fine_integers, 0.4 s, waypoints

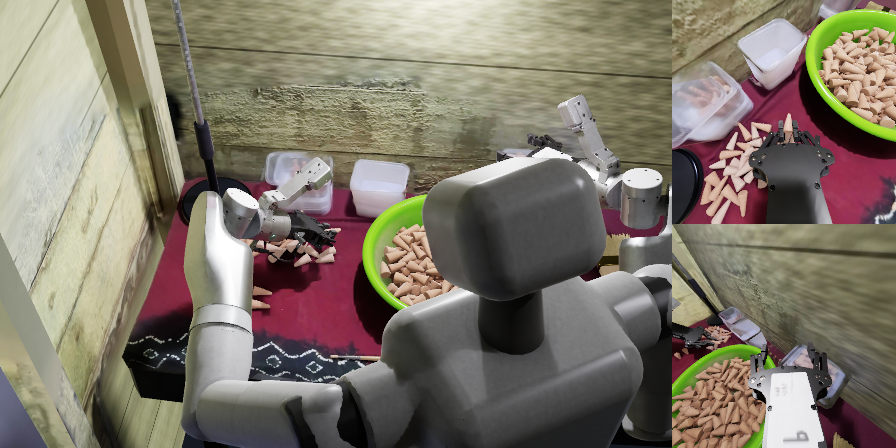R 466 -329 216, 93 26 -27, 26 -96 -2, 70. L 541 9 62, 22 -73 -64, -96 -29 1, 15. Camera -428 384 1227, 62 -25 -74, -38 -93 0
46561,-32850,21600,-23535,-2910,-17761,6980,54065,904,6244,19813,-14658,9170,1463

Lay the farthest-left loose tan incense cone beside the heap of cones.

46561,-32850,21600,-23535,-2910,-17761,6980,55971,-3243,5025,18972,-15442,8803,0
